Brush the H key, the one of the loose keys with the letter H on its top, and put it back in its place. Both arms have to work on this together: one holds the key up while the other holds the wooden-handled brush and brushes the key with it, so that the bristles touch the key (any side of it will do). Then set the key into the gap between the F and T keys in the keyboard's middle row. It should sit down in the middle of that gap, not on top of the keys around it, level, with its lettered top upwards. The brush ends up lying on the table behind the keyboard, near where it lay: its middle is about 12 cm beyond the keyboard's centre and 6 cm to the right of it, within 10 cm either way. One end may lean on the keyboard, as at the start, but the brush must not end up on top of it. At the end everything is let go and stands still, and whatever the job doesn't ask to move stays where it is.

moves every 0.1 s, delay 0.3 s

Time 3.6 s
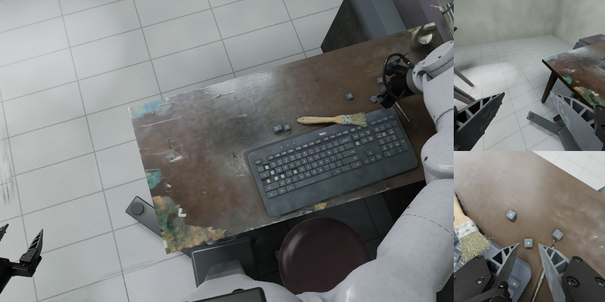C577 R609740346480596517564499577032e593643273 L387703250512559580599499486079e408617144

R499510499
R499509500
R499505500500500500468
R499503500500500500468
R499501500500500500482
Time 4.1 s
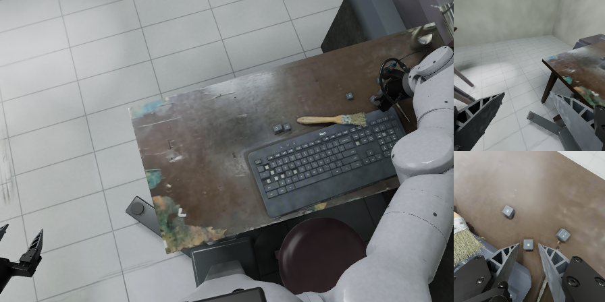C577 R609745346480597517564500577032e586651275 L387703250512559580599499486079e408617144

R499501500500500500485
R499500500500500500485
R499500500500500500485
R499495500
R500489500
R500483500e522474494
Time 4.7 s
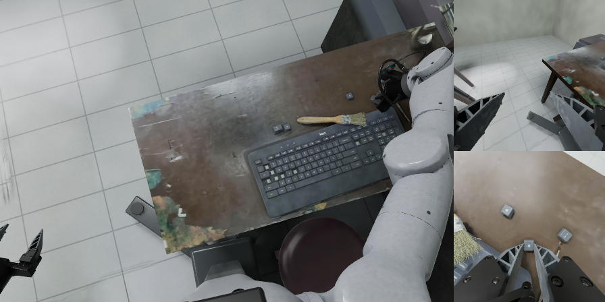C577 R609746346480597517564500577015e586651275 L387703250512559580599499486079e408617144

R503480501
R502481501
R503483501
R503483501
R502483501
